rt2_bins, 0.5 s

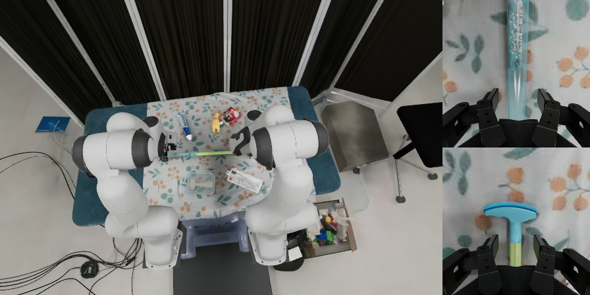R 423 -199 36, -1 0 -100, -100 -1 1, 48. L 414 253 39, 0 0 -100, -100 -2 0, 54. Camera -178 -41 1252, 46 0 -89, -4 -100 -1

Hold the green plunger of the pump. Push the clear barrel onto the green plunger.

0 128 128 122 128 127 128 231 129 128 122 128 129 128 214
